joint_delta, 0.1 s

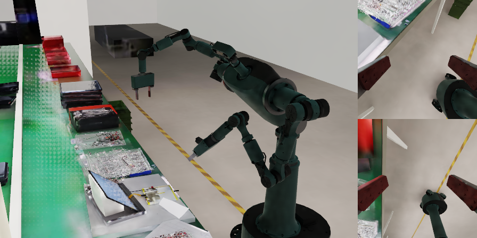R joints 74 23 119 63 117 -65 -124, 610 -770 160, 0 -1 -100, -95 -31 0, 86. L joints -134 -105 161 -131 16 103 -5, 586 40 99, 38 -55 -74, -82 -57 0, 86. Base. Camera 1236 1542 875, -33 -88 -34, -94 35 0

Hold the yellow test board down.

B508506502
